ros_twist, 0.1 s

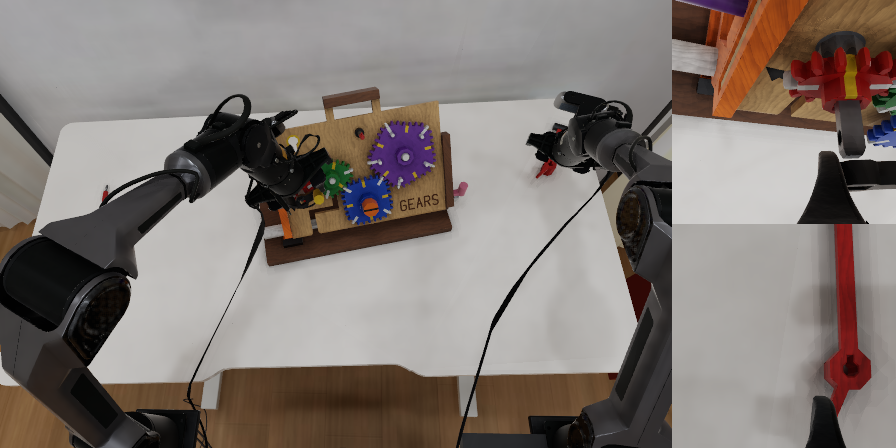R 513 -389 82, 38 -16 -91, -39 -92 0, 42. L 379 89 199, 17 -25 -95, 40 -87 30, 48. Camera 14 -10 873, 41 6 -91, 2 -100 -6

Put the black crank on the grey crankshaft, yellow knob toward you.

right_twist: {linear: {x: 0.000, y: 0.000, z: 0.000}, angular: {x: 0.00, y: 0.00, z: 0.00}}
right_gripper: {position: 0.042}
left_twist: {linear: {x: 0.000, y: 0.000, z: 0.000}, angular: {x: 0.00, y: 0.00, z: 0.00}}
left_gripper: {position: 0.004}
